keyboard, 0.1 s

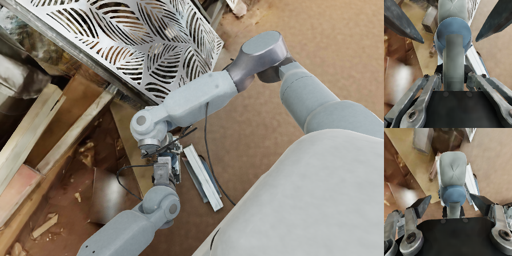R -99 1014 235, 6 100 -4, 100 -5 7, 94. L -90 1047 194, -3 87 49, 100 0 7, 34. Camera 1186, 0 95 32, 100 0 0

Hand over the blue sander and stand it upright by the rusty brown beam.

L> x34
